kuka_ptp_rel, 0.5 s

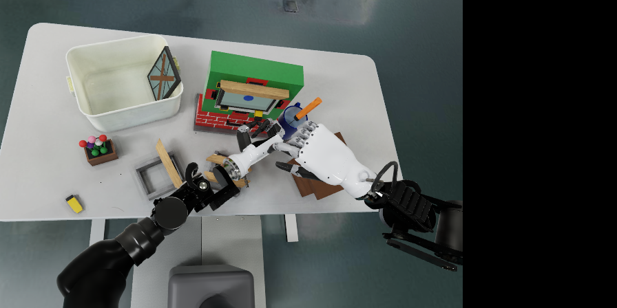R joints 66 -49 6 113 -104 -22 -6, 356 -13 263, -7 74 -66, 36 64 68, 34, tips -65 119 176, -73 174 192, -67 123 143, -86 121 132, -107 126 124. L joints -36 0 -37 -69 -126 7 6, 499 -24 120, 91 -1 -41, 0 -100 2, 0, tips 31 124 189, 33 162 197, 40 128 150, 61 130 141, 82 136 135. Camera 195 170 748, 31 -19 -93, 0 -98 20

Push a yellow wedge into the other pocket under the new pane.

R: GRIP(38.1)
L: PTP_REL {A1 -3.53, A2 -0.03, A3 2.25, A4 3.74, A5 -3.37, A6 0.36, A7 1.96}
